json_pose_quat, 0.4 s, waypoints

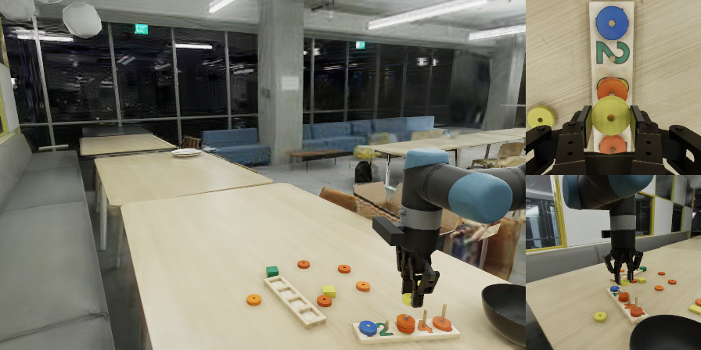R 431 -102 97, 0 0 -100, 76 -65 0, 33. Camera 188 569 509, 70 -68 -23, -70 -71 -1
{"arm": {"position": [0.431, -0.102, 0.097], "rotation": [0.000, -0.908, -0.419, -0.002], "gripper": 0.033}}

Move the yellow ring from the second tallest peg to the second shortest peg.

{"arm": {"position": [0.462, -0.065, 0.063], "rotation": [0.001, -0.908, -0.420, -0.001], "gripper": 0.000}}
